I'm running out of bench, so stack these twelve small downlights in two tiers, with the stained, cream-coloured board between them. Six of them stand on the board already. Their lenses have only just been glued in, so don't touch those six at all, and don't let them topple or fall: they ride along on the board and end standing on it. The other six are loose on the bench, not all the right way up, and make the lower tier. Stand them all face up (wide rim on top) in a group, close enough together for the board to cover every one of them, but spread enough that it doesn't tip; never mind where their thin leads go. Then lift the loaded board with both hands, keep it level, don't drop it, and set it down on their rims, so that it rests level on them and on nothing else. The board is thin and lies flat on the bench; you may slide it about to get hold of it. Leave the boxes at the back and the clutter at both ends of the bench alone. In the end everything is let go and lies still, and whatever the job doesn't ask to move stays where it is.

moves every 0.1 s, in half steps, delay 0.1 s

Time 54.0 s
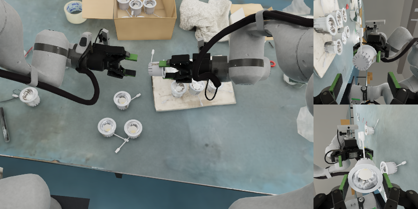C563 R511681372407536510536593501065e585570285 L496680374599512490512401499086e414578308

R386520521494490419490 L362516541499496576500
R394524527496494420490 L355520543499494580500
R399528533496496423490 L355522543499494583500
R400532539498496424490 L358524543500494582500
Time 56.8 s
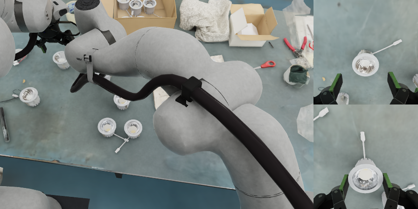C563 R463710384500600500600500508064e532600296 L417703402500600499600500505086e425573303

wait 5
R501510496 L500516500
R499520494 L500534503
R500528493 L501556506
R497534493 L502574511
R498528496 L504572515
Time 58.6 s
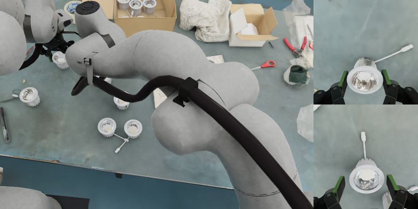C563 R463712383501600500600499508079e532599296 L417715403499600499600502504063e425579310

R511392424502468501506 L505508504502500497460
R524414367497448500500 L503492502502500497460
R535444325496436499500 L503476502502500497460
R546472304497428500500 L503440502
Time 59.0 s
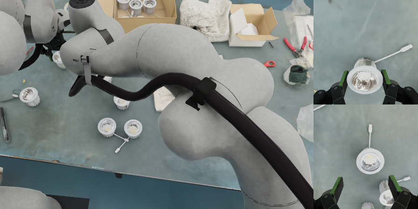C563 R462701372500600500596500526085e535589290 L417715403499600499600501505063e425578309

R552488295500424500500 L503406500
R557490295500422500500 L517372483500488497490
R559488299502420501500 L531352463497476498490
R555498335502434501500 L557378438496456499490
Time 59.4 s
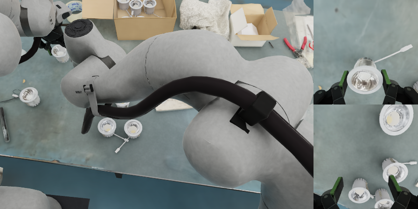C563 R465701344501600499580500560085e541575279 L419703405500600502600500509063e426574304

R549512370503448502500 L578416416496440499490
R541510423503466502500 L588456398494430501490
R529506459502480504500 L586482392494426501490
R517496483502488504500 L571520401496432502490
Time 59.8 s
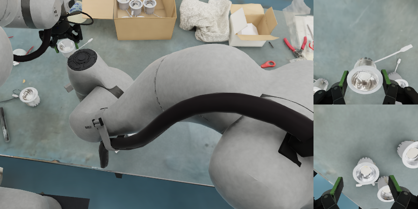C563 R469703330501600499568500573085e545569273 L431695399501600501594499535063e428568296

R510490493502490504500 L558550413499438502490
R508488496502492504500 L530574438499458502490
R508488496500494503500 L508586459499476502490
R509490494 L495572479499488502490
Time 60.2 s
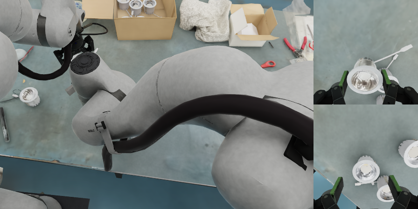C563 R470704329501600500566500575085e546569272 L441703388501600500581500559063e432567294

R505494494 L491556491502492501490
R502496494 L495530496502494501490
R498500496 L497510498
L498496496
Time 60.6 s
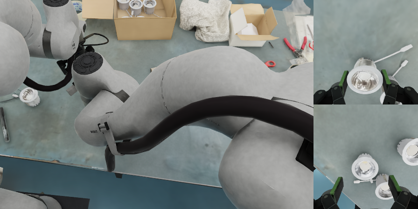C563 R471702328500600500565500576085e547567271 L440712387500600500579500561063e433570298

R497502500 L498490496
L498490496
R497502500 L498490496
R496502499 L498490496
R496502499 L499490494
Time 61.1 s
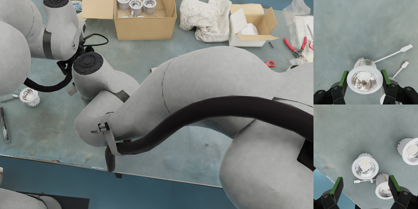C563 R471702328500600500565500576085e547567271 L440713387500600500578500562063e433570299

R497502500 L501490496
L502492494
L500496493
L499498492
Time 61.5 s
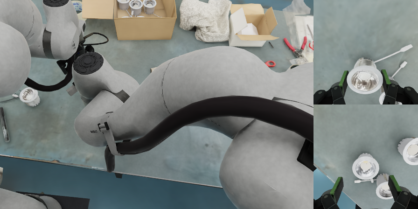C563 R471702328500600500565500576085e547567271 L440711387500600501578500563063e434570298

L497500493
hold
hold
hold
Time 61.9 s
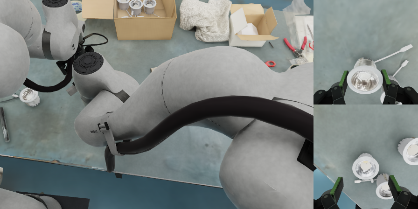C563 R471702328500600500565500576085e547568271 L440711386500600500578500563063e433569298

hold
R496520502 L500508503
R495538504 L499518504
R494558505 L501526506
R494572508 L500534507
R496568509 L500532510
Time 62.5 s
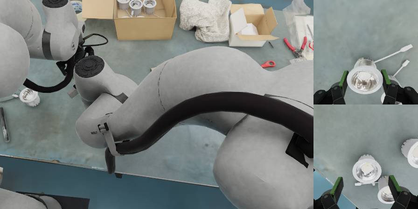C563 R471707327499600498565502576085e546569273 L440712385500600500578500563063e433570298

R498558513 L501528513
R497536515505498496500 L501522516502502501517
R497518515507500497500 L501518516503502500517
R497506515507500497460 L503516517503502500517
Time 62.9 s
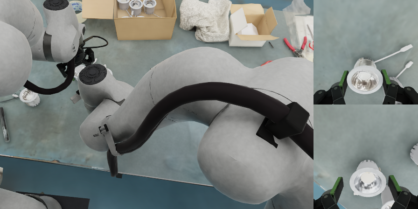C563 R471716327499600497565503576085e543573277 L440714385500600499578501563066e434570299

R499502512507500497460 L502516514501502498511
R500500510507500497460 L502480511
R500502510505500496460 L501444508
R501502508505500496460 L475406487500504500506
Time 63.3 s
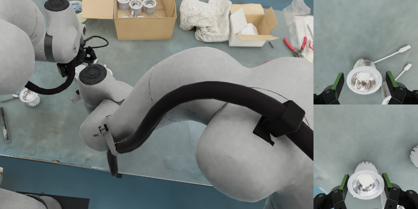C563 R470716328499600498564503576064e542574278 L440714387500600501578499563080e433570298

R501504508505500496460 L446380459497506500506
R487494508505502496460 L400398423497510500500
R472484504 L365428393496514502500
R460462504 L347460370496516502500
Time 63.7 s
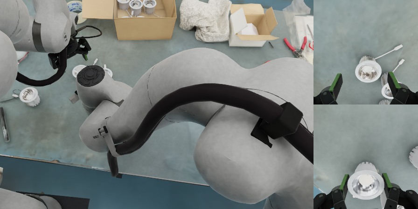C563 R469716328499600500564501577064e542574277 L433702386501600502579498561086e430566292

R456440500 L344480360496516502500
R468398504498504496490 L350486362498518503500
R481362509498506496490 L356486369500518503500
R490358552497526498490 L388500392500516503500
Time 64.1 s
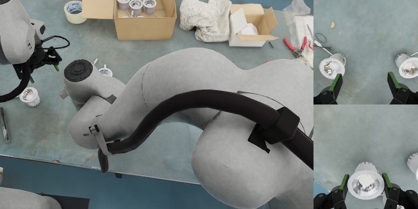C563 R462708330499600502564499577064e541573276 L409701370501600499583500556086e423561282

R496370591496542499490 L417514413502514501500
R499408628494556498490 L456512441502510501500
R499444652493564500490 L483508463500508503500
R493522626491554499490 L498498476500506503500
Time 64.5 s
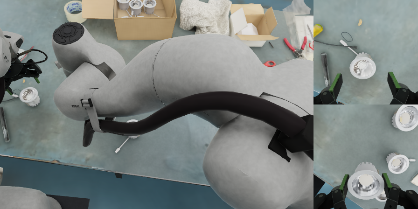C563 R461690345500600504578498562064e543572275 L396703360501600499585500552086e420559277

R486590594490542500490 L500494483
R482630546488526499490 L501492486
R480638518490514500490 L501492486
R478604506493508503490 L501492486
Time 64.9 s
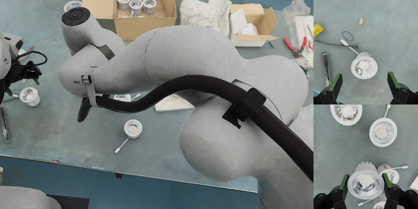C563 R462703360502600501589498545064e538581285 L396703359500600499586500551086e420559277

R482566504498504503490 L501492488
R485526504 L500494493
R489500505 L498496496
R492488501
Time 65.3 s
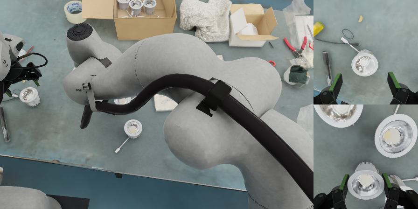C563 R461713360501600500590499545064e535588289 L396702357500600500587500549086e419558275

R494488501 L496502499
R496490499 L496502499
R497492498 L497502500
R498492499
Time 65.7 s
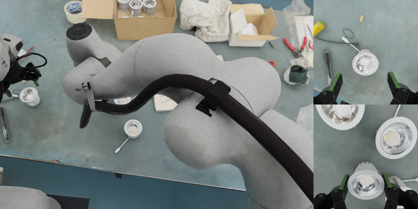C563 R460712361501600501590499544064e535588289 L396702357500600500586500550086e419558274

R500494497
R500494497
R501496496
R501496496
R502496497
R502496497
R502496497
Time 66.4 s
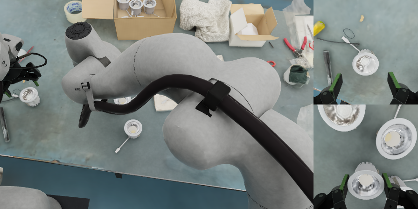C563 R460711361500600501590500544064e535588289 L396702357500600500586500550086e419558274

R504498495
R504500495
R505500496
R505500496
R505512496 L499520504
R502522497 L501538506
R501532498 L500560507
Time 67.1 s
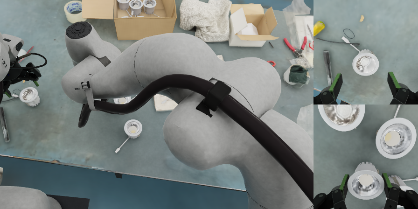C563 R460711361500600501590500543064e535588289 L396703357499600500586501550086e419558275

R499540502 L501576508
R495536504 L506572509
R493530507 L507562510
R490522510500500503515 L506540512
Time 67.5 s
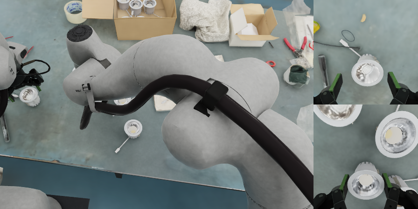C563 R461714359502600499590499543064e534588289 L395712357498600499586502551086e420561283

R489518512502500504515 L504522515
R487516511502500504515 L504508515502502494460
R487516511502500504510 L505502514502502494460
R487484511 L505502511502502494460
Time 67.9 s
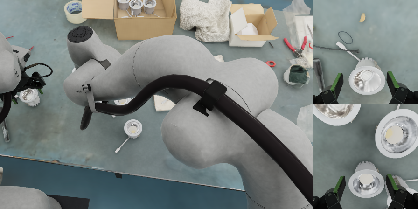C563 R461715359501600499590499543079e534589289 L395716357498600499586502551074e420563287

R490450510 L506502509501500496460
R511410488500486503506 L505504506500500497460
R538380461500472500506 L506506505501500498460
R580398420497450498500 L506488505501500498460
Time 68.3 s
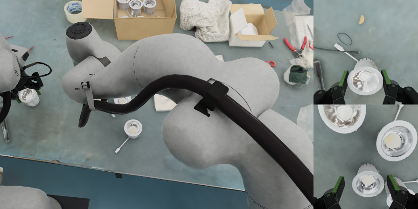C563 R459710362499600502589500545083e535587288 L395716358499600500586501551063e420563287

R615426386495434496500 L506470505501500498460
R640460364495426496500 L506432505
R649480359497420498500 L506396502
R649488359500418500500 L534366500
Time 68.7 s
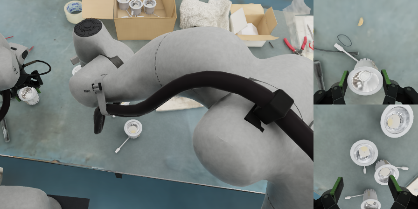C563 R473700348500600499567500574085e546573279 L395712360500600500586500550063e420561283

R646488359502418501500 L560352496
R624500380503432502500 L608384497
R600512402504446501500 L644424495
R567510435504466501500 L667464495
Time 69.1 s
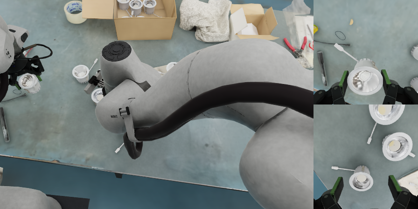C563 R490702332500600498538501593085e554564269 L407694363501600502586498550063e421557272

R541504460504480501500 L672488494
R522496479503490502500 L649526492495498504490
R514492488503492502500 L625556494495498504490
R511490491502494501500 L572588496496498505490
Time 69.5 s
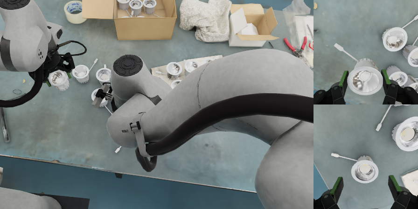C563 R494704328501600499532501595085e557562266 L433695363502600500587499549063e426557272

R509490491 L534608500
R509490491 L509596501
R506494495 L499576502
R504496495 L500542503
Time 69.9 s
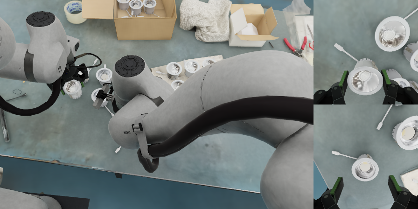C563 R495703327500600500530500596085e558561265 L437710363500600499588501548063e429560281

L503516507
L504500508
L505494506
L505494504
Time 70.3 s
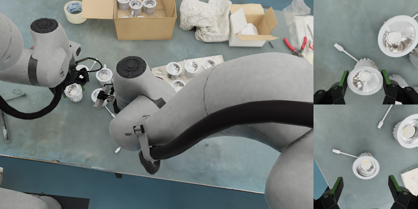C563 R495702327500600500529500596085e558561264 L436712363500600499588501548063e430562285

L504494501
L504494501
L504496501
L503496500
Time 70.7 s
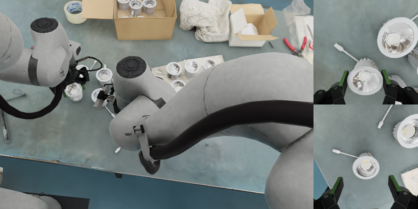C563 R495702327500600500529500596085e558561264 L437712363500600499587501550063e430562285

L501496498
L498496499
L498496499
L498496499
